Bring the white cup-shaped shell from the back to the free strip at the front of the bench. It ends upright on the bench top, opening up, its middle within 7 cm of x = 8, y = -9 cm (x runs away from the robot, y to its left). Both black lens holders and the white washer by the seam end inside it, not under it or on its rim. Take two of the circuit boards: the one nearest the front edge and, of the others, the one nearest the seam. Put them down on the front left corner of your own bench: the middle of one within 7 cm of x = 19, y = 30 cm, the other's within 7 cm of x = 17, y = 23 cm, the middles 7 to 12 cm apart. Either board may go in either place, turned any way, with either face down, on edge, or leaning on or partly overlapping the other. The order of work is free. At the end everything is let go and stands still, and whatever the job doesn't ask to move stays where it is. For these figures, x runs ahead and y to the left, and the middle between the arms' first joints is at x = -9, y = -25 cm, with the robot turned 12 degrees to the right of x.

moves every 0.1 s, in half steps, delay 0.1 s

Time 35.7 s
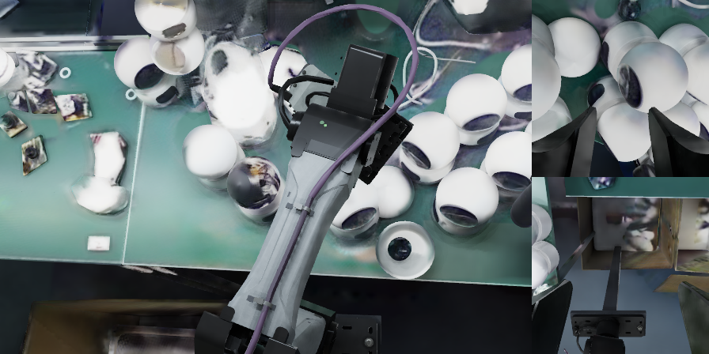C572 R656690318511588546599493489087 L497726321505593535565470570043

L525498571508512479500
L520522572494508485500
L521540566485508491500
L522554548482508497500
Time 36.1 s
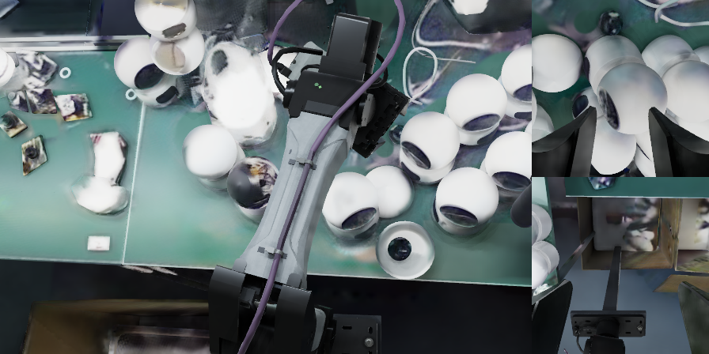C572 R656690318511588546599493489087 L498731329510595528564472571043

L517558529482508499500
L513556516484506499500
L512542516488506498500
L511532518492504499500
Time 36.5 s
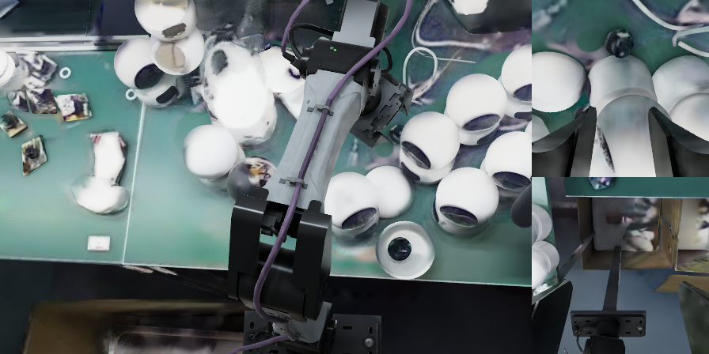C572 R656690318511588546599493489087 L499743331508599514566485573043

L511524518494504497500
L512520516496504497500
L512518514496504497500
L512514514
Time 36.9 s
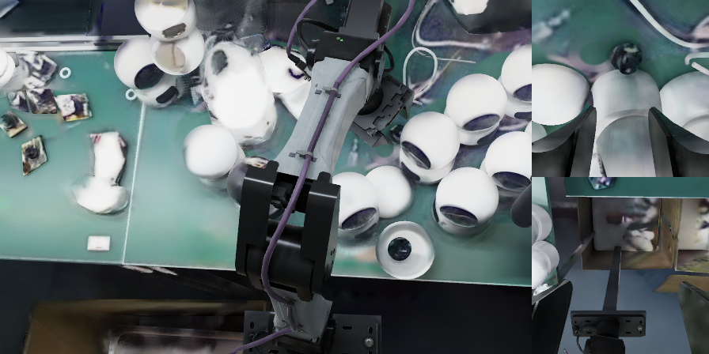C572 R656690318511588546599493489087 L499748332506599509566489574043

L512512516499504496500
L512510514
L512512514499504496500
L510510512499502496500
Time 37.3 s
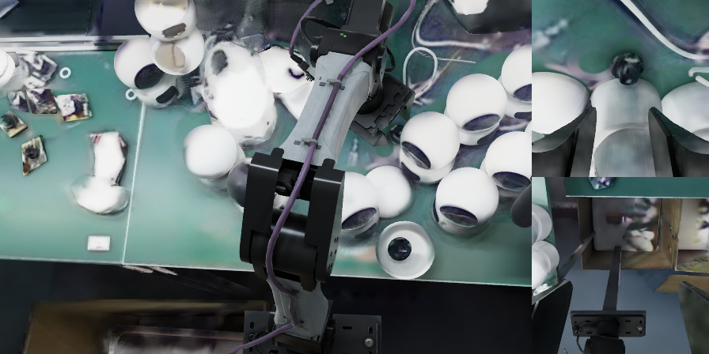C572 R656690318511588546599493489087 L499751332506600505567492574043

L510506514
L510500512
L510494512503502494500
L510494514505502495500
